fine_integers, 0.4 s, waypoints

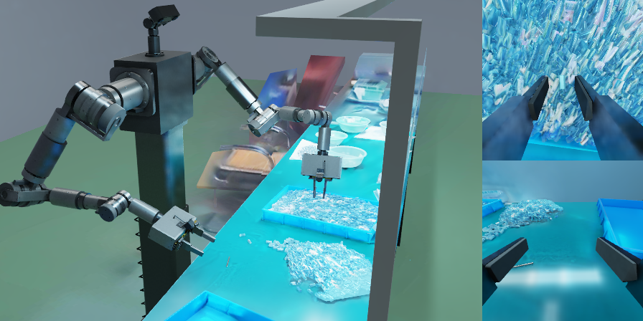R 368 -412 112, 93 0 -37, 0 -100 -1, 80. L 599 164 76, 2 -28 -96, -100 -5 -1, 29. Camera 946 -1678 893, -32 88 -34, 94 34 0
36842,-41240,11211,-25960,111,-17546,8000,59941,16384,7554,21266,-20230,3088,2946

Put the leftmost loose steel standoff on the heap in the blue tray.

36846,-41231,11235,-25957,108,-17548,8000,59770,16854,11054,21299,-20170,3076,2976
